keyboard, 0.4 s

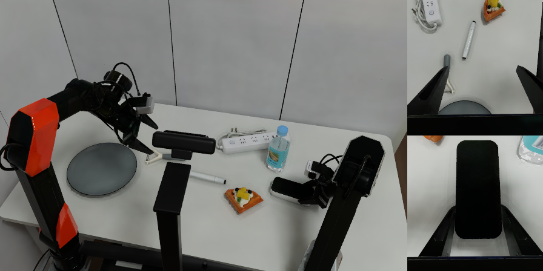R 302 926 666, -66 70 28, 38 -1 93, 57. L -150 733 717, 72 69 -2, -4 1 -100, 93. Camera 945, 0 71 71, 100 1 0

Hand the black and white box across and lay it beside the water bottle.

R> r1 w1 z37
